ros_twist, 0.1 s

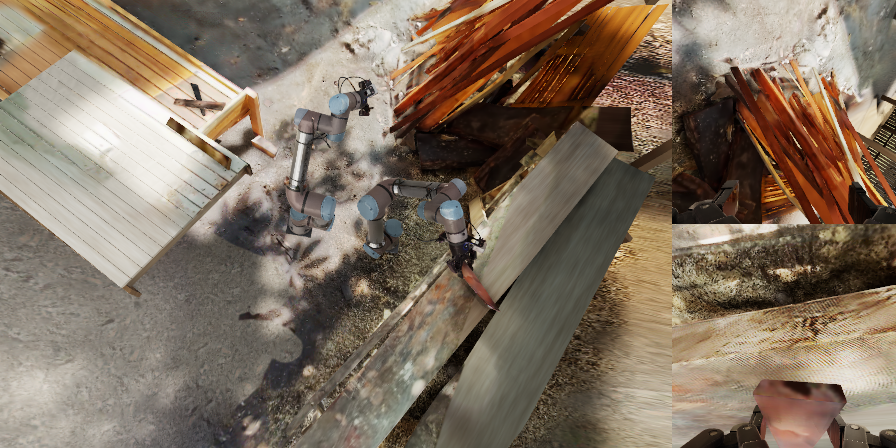R -364 -488 435, -54 -49 -68, 69 -73 -2, 52. L 369 6 497, 70 -46 -55, 68 21 70, 87. Camera -804 84 1822, 37 -1 -93, 16 -98 8

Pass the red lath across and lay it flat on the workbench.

right_twist: {linear: {x: -0.001, y: -0.001, z: -0.022}, angular: {x: 0.00, y: 0.00, z: 0.00}}
right_gripper: {position: 0.012}
left_twist: {linear: {x: 0.000, y: 0.000, z: 0.000}, angular: {x: 0.00, y: 0.00, z: 0.00}}
left_gripper: {position: 0.087}
